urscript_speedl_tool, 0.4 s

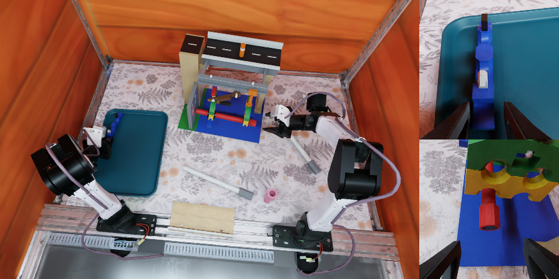R 231 820 511, -80 51 32, 22 -25 94, 56. L -398 915 486, 20 50 84, 97 0 -23, 32. Camera 940, 1 88 47, 100 -2 0

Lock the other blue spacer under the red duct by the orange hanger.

speedl(in_tool([0.000, 0.000, 0.000, 0.00, 0.00, 0.00]), a=5) # right
rq_move(98) # right
speedl(in_tool([0.000, -0.001, 0.015, 0.00, 0.00, 0.00]), a=5) # left
rq_move(166) # left
